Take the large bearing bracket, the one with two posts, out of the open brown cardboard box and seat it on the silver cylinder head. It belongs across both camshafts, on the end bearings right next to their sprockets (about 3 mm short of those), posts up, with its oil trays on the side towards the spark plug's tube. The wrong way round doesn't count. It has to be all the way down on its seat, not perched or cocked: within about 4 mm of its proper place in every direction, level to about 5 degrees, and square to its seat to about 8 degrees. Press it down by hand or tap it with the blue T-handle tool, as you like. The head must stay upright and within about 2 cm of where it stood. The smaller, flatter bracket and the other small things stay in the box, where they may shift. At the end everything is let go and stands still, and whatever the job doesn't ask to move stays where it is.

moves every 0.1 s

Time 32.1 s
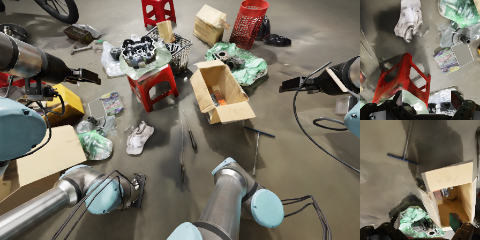C563 R599588318506587548401501510088 L414586335502587550400499506087

L508502503499499500460
L516504505498499500460
L533508512496498500460
L548511517495497499490
L567515523493496499463
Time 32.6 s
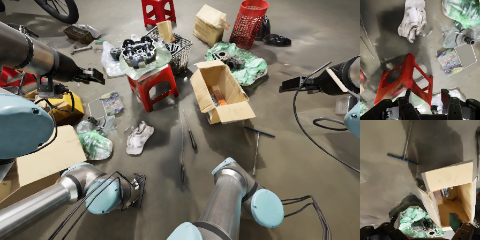C563 R599588318506587548401501510088 L420587337501588547400499505052

L581519528491495499478
L591521531490494499488
L598523533489494499488
L601524534489493499500
L603524535488493499500
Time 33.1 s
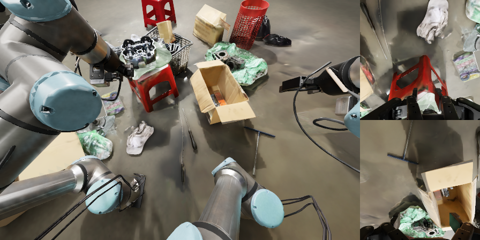C563 R599588318506587548401501510088 L444593345500592539400501499035

L604525535488493499500
L604525535488493499500
L604525535488493499500
L604525535488493499500
L604526535489494499500
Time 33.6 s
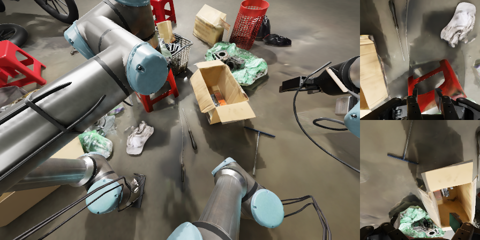C563 R599588318506587548401501510088 L478601357499597526400501491035

L604527535489494499500
L604529535489494499500
L603530534489494498500
L603532534489494498500
L602534534490494499500
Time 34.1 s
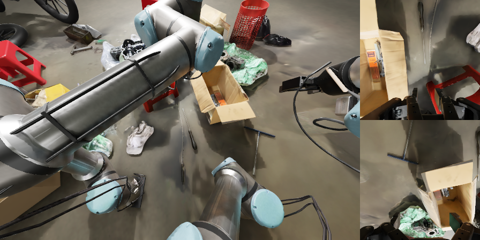C563 R599588318506587548401501510088 L506608366499599516401501486035

L602536534490494499500
L601538534491495499500
L600540534491495499500
L598541534492495499500
L590540531493496499500
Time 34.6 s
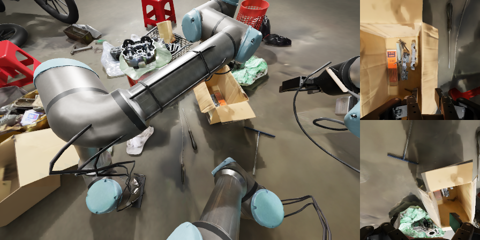C563 R599588318506587548401501510088 L539620377499600505402501479035

L583538528494496499500
L566531522495497500500
L552525517496498500500
L534517511497499500500
L521511506
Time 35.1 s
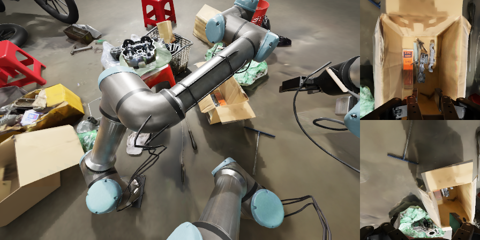C563 R599588318506587548401501510088 L558628383500600501403500477035

L511507503
L505504501
L503502500
hold
hold
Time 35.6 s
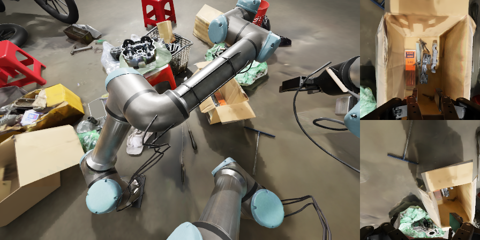C563 R599588318506587548401501510088 L561629384500600500403500476035

hold
hold
hold
L498507498
L498514496500502500500
L498530492500505500500
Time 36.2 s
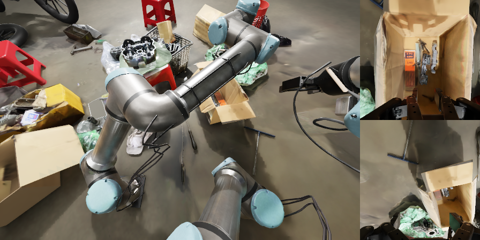C563 R599588318506587548401501510088 L560631383499600499403499477035

L497542489501509500500
L497561486501511500500
L497575485501512499500
L497586488500509499500
L497593491500506499500
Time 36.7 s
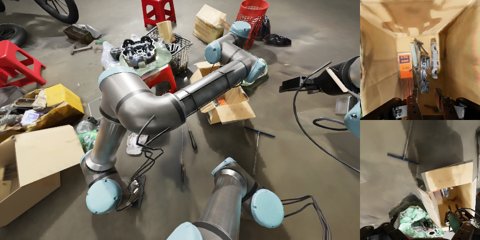C563 R599588318506587548401501510088 L560650380500600500401500487035

L498588494500504500500
L499582497
L499568498
L499554499
L499536500
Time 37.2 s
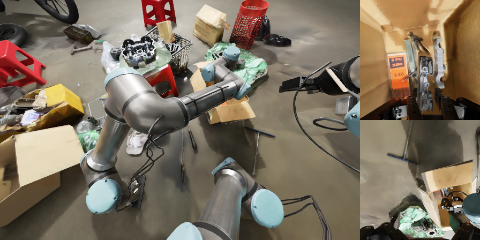C563 R599588318506587548401501510088 L560672379500600500401500489035

L499522500
L500512500
L500506500
L500504500
L500502500
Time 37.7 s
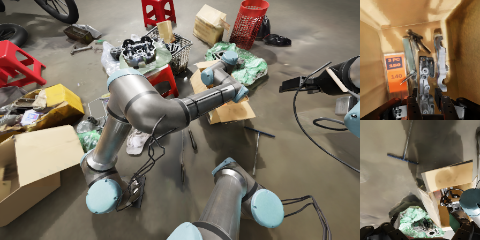C563 R599588318506587548401501510088 L559677378500600500401500489035

hold
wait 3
L500505500500499499500
L500511500
L500520500500498499500
L500527500
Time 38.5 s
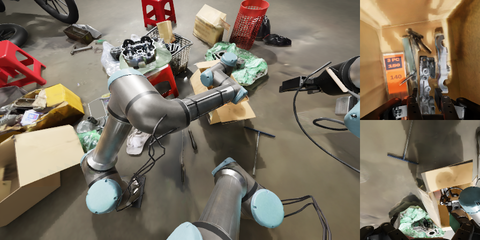C563 R599588318506587548401501510088 L560679378500600500401500489035

L500528500
L499526500
L499523500
L499519500
L499514500
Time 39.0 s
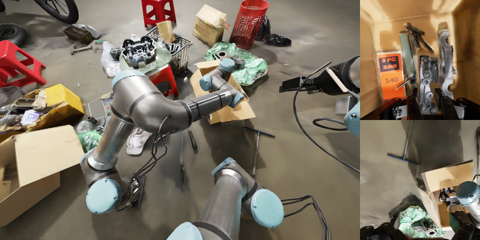C563 R599588318506587548401501510088 L560686378500600500401500488035

L500510500
L500506501
L500504501
L500502501500499500464
L500502500500499500464
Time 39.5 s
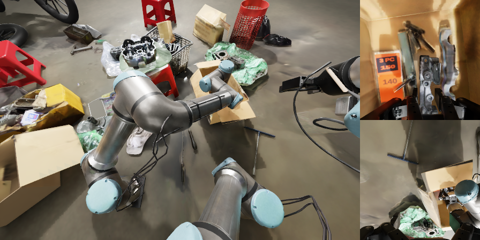C563 R599588318506587548401501510088 L560689378500600500401500488035

L500501500500499500464
L500500500
L499500500500500500475
L499500500500500500475
L499500500500500500475
L499499500
L499491500
L499483500
L499464500
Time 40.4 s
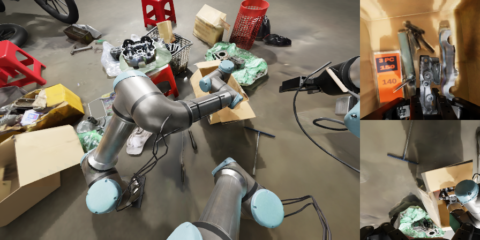C563 R599588318506587548401501510088 L559689378500600500401500487025

L500446501
L501425501
L500410501
L500399501
L500392501
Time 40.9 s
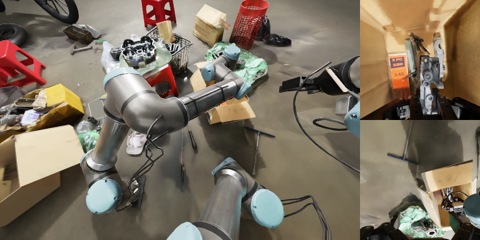C563 R599588318506587548401501510088 L559670378500600500401500487025

L499388501
L499386500
L492387502500496499490
L485388504500493499490
L467396509501483499490
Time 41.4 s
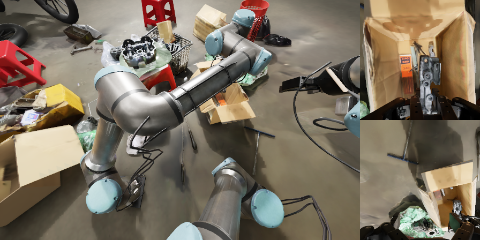C563 R599588318506587548401501510088 L559638379500600500401500486025

L451404513501475498490
L435417518502466498490
L424426521502460497490
L417434523502457497490
L414438524502455497490
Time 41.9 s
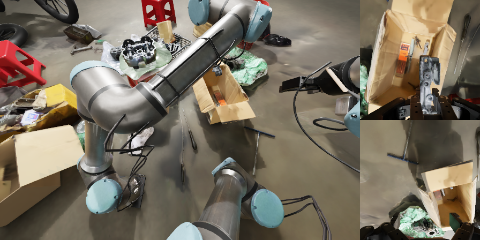C563 R599588318506587548401501510088 L540610385502600502412503452025

L412442524501454497490
L411443524501454497490
L409444525501453497490
L408444526502453497490
L405449526501454498490
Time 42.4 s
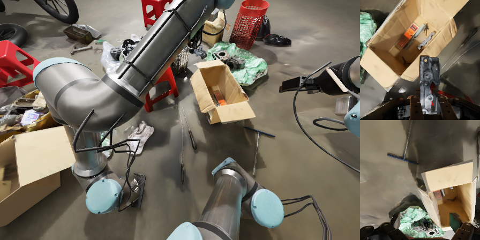C563 R599588318506587548401501510088 L514595393503600504445505417025

L402454527501455498490
L399462528500458499490
L397469528499460499490
L395478528498463500490
L394486529498466500490
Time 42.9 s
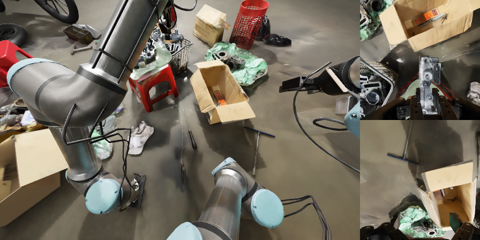C563 R599588318506587548401501510088 L484584402502600505485505401025

L394494529497468500490
L394499529496470500490
L403501527496474500490
L411502524496476500490
L428502519497481500490
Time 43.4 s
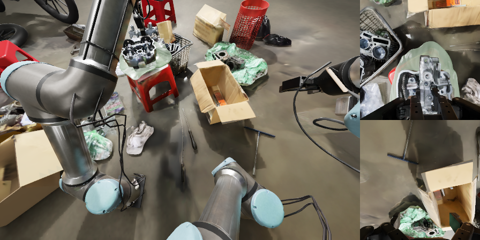C563 R599588318506587548401501510088 L457583410501600502513502401025

L443501515498485501490
L462501509499490500490
L477500505499494500490
L487500503
L494499501
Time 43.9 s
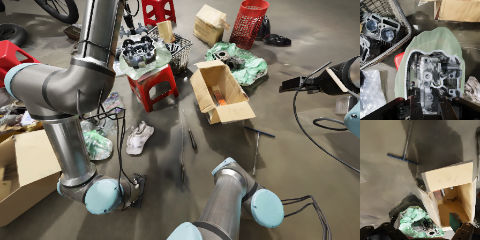C563 R599588318506587548401501510088 L443584414501600500525500403025

L497499500
hold
hold
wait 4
L501507502500501501490
L502514503
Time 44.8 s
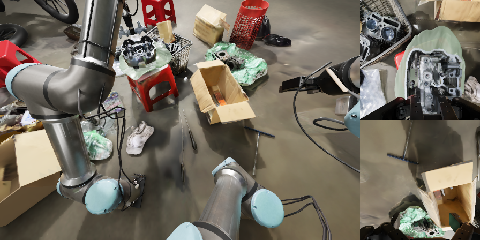C563 R599588318506587548401501510088 L442584414501600500526500403025

L502523504
L503528503
L502530502
L501530501
L501527500
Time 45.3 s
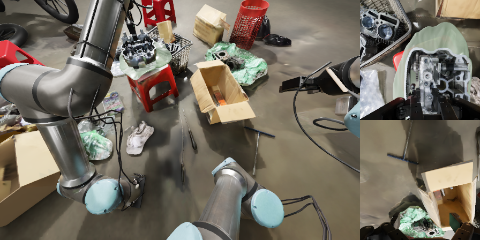C563 R599588318506587548401501510088 L443593415500600500525500403025

L500523500
L500519500
L500516500
L500511500
L500507500
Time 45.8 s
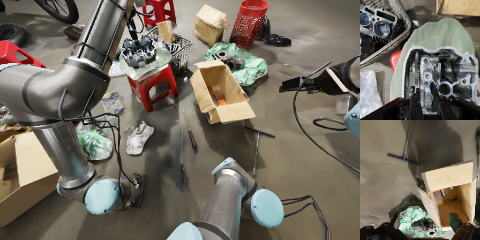C563 R599588318506587548401501510088 L443599415500600500525500403025

L500503500
hold
hold
hold
hold
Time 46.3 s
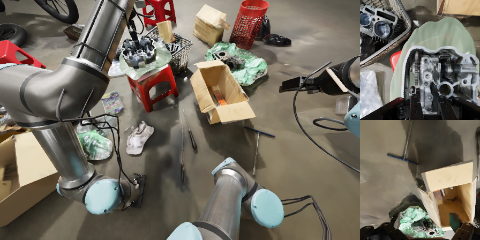C563 R599588318506587548401501510088 L443599415500600500525500403025

hold
L500500500500500500514
L500500500500500500510
L500499500500500500510
L500499500500500500510
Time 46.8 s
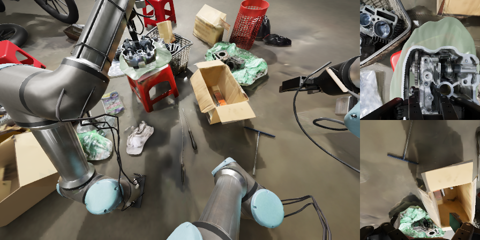C563 R599588318506587548401501510088 L443599415500600500525500403032

L501492500
L501485500
L501472500
L501462500
L501454500502500500500
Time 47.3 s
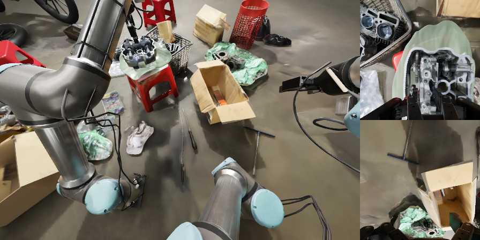C563 R599588318506587548401501510088 L443593415500600501525500403034

L500449500504500500500
L500455500505500500500
L500461500506500500500
L500474500504500500500
L501484500
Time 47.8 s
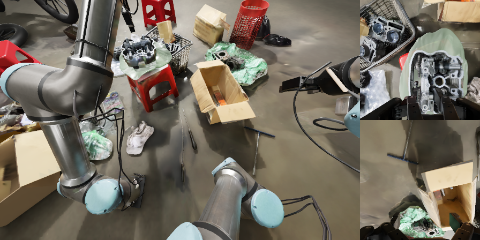C563 R599588318506587548401501510088 L443581415500600505525505403034

L501492500
L501496500
hold
hold
hold
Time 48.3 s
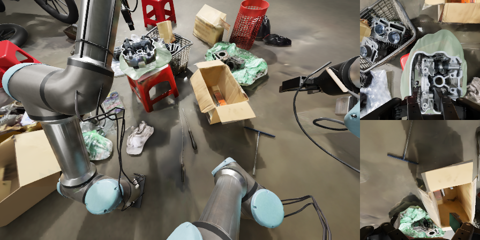C563 R599588318506587548401501510088 L443579415500600506525506403034

hold
hold
hold
hold
hold
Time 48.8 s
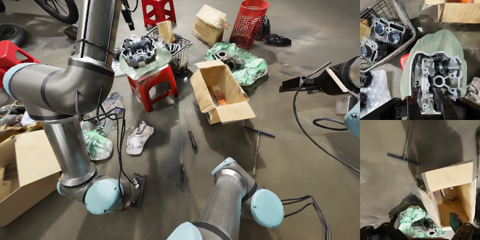C563 R599588318506587548401501510088 L443579415500600506525506403034

hold
hold
hold
hold
hold
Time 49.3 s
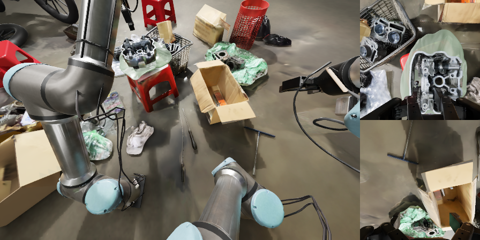C563 R599588318506587548401501510088 L443579415500600506525506403034

hold
hold
hold
hold
hold
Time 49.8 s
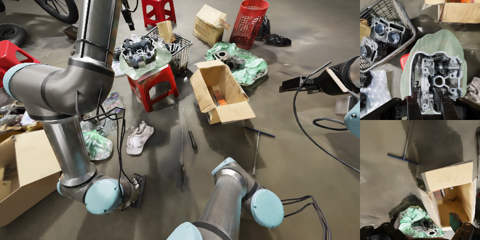C563 R599588318506587548401501510088 L443579416500600506525506403034

done
